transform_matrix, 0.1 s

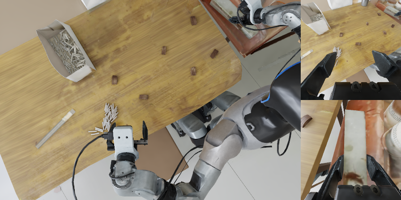R 352 -232 4, 64 16 -75, 22 -97 -2, 45. L 164 353 144, 70 -39 -60, -47 -88 2, 82. Camera 116 299 742, 14 -7 -99, -50 -87 -1
right matrix: 0.736 0.223 0.639 0.352 0.157 -0.975 0.159 -0.232 0.658 -0.017 -0.752 0.004; gripper: 0.045
left matrix: 0.537 -0.470 0.701 0.164 -0.268 -0.883 -0.387 0.353 0.800 0.020 -0.599 0.144; gripper: 0.082

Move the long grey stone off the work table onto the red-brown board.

right matrix: 0.717 0.232 0.657 0.358 0.162 -0.973 0.167 -0.230 0.678 -0.014 -0.735 0.011; gripper: 0.007
left matrix: 0.537 -0.470 0.701 0.164 -0.268 -0.882 -0.387 0.353 0.800 0.020 -0.600 0.144
